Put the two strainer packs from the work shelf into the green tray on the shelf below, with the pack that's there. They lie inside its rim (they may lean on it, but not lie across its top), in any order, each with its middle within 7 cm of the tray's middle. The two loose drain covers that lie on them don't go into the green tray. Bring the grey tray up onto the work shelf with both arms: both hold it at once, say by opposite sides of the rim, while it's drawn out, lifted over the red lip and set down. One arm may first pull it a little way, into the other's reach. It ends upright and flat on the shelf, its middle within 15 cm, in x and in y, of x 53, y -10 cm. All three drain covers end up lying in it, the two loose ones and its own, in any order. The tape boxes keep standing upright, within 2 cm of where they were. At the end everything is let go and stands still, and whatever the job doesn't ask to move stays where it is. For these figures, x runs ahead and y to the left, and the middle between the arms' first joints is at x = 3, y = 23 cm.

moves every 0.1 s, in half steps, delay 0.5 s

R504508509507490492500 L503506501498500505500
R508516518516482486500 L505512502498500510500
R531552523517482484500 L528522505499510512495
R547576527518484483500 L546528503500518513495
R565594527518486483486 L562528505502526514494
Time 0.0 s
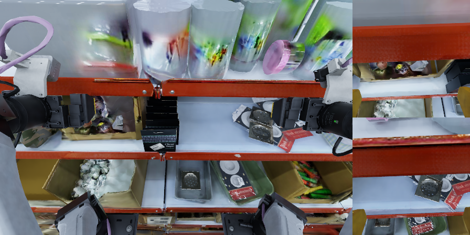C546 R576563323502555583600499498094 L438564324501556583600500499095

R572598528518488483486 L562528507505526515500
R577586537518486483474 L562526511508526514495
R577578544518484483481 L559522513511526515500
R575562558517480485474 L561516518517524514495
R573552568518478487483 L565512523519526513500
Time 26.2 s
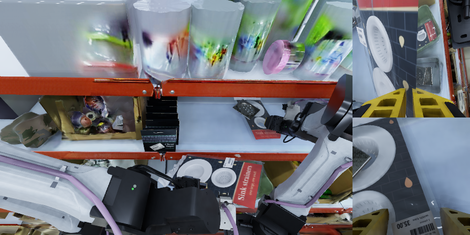C546 R613634376501562578597519484049 L520609289558567546498558418006

R490502465495494504500 L501592546524504518495
R493502475495496503500 L516574550525510515495
R496500482495498503500 L529564548524516513495
R495502485493502503500 L540554550524520509495
R496500486493502503500 L545550550524522509495
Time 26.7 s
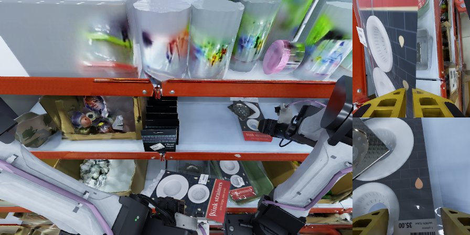C546 R604634372489562578598521497049 L507632287543574551495559419005

R496500486493504503500 L553546548523526507495
R496500486493504503500 L562544549521530508495
R496500486493504503500 L574544552520532504495
R499500487493504503500 L580548554517532503495
R499500487493504503500 L597548557520538500495
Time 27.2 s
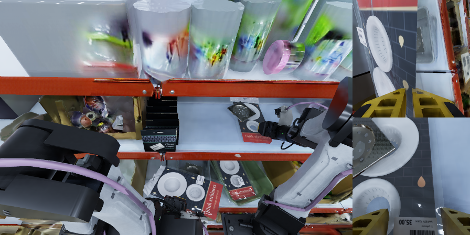C546 R603634370486561578598521501049 L508650296533575558481565426005

R499500487494504505500 L612546561523544498495
R499500487494504505500 L622546565523544494495
R499500487494504505500 L624544569523542492495
R497500488493504503500 L620542566523540492495
R499500489493504503500 L617540563521540493495
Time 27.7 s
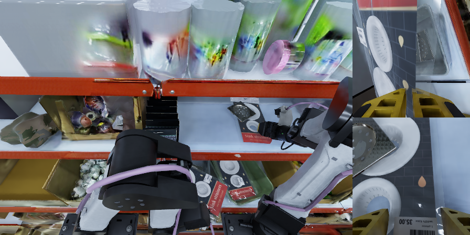C546 R603634369486561578598521501049 L517664307533573560465569436005

R499500489493504503500 L613540558519540493495
R499500489493504503500 L606542555518542496495
R499500489494506505500 L596546551519542498495
R499500489494506505500 L590552547517542499495
R499500489494506505500 L581556542516542501495
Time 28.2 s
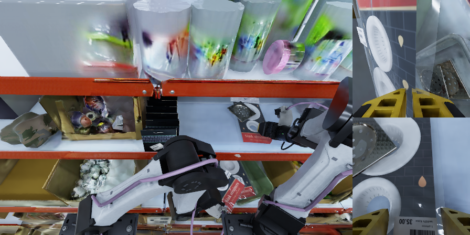C546 R603634369486561578598521502049 L540677321548565559456576452005

R499500489493504503500 L577558539514542502495
R499500489493504503500 L562562535511538506495
R499500489494504505500 L550566532506534508495
R499500489494506505500 L529564520500526513495
R499500489494506505500 L517560512494522516495
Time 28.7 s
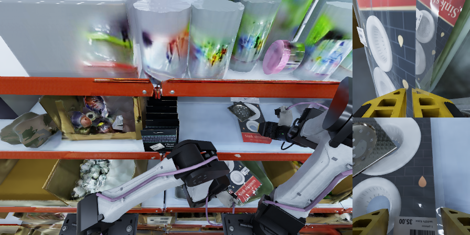C546 R603634369486561578598521502049 L562687334563556554453583470005

R499500489494506505500 L507552501493516519495
R499500489493504503500 L501546497491514519495
R499500489493504503500 L493542494492510521495
R499500489493506503500 L488540497491506524496
R499500489494506505500 L486536498492504521496
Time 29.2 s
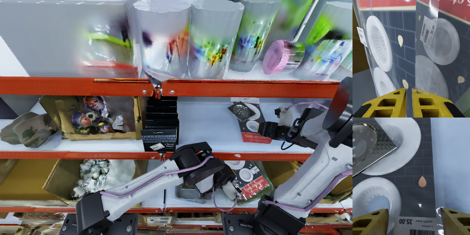C546 R603634369486561578598521502049 L576695344573552545450585484005

R499500489494506505500 L487530500494502520496
R499500489493506503500 L489520501496502515496
R499500489493504503500 L492512502498502510496
R498500490493504503500 L500502504502502504514
R499500489494506505500 L508492507505502497500
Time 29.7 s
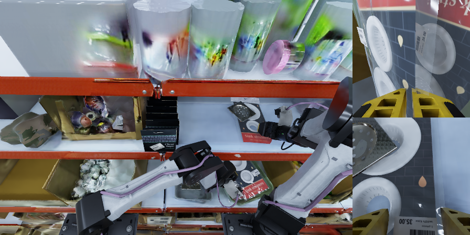C546 R603634369486561578598521502049 L579700345570559540442580483005

R499500489494506505500 L515482509509504491508
R499500489494506505500 L515478509512504488500
R499500489493504503500 L510478507513500485500
R499500489493504503500 L503482503513496485500
R499500489493506503500 L492488493512492488500
